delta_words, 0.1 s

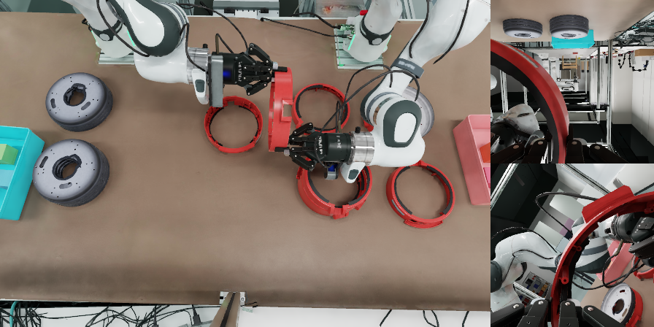R 92 613 450, 100 1 -7, -4 87 -50, 10. L 93 703 292, -100 0 4, -4 -2 -100, 16. Camera 1056, 0 95 33, 100 0 0

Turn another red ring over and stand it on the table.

R left 1 up 1 near 2 close 9 L tipaway 0 open 32
